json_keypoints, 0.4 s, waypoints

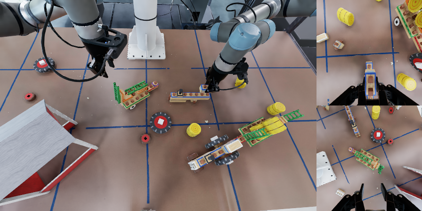R 432 -157 261, 0 0 -100, 92 -38 0, 55. L 449 308 131, 0 0 -100, 100 -7 0, 32. Camera 803 5 700, -42 7 -90, 6 100 5
{"right": {"points": [431.6, -157.2, 380.8, 397.4, -143.0, 260.7, 466.6, -171.6, 261.0]}, "left": {"points": [448.6, 308.8, 251.3, 474.6, 306.5, 131.4, 422.9, 310.0, 131.3]}}

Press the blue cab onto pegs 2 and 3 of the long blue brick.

{"right": {"points": [423.9, -304.2, 314.5, 391.3, -285.1, 194.6, 456.4, -322.9, 194.4]}, "left": {"points": [447.8, 290.4, 229.2, 468.8, 289.3, 109.2, 426.8, 290.6, 109.2]}}
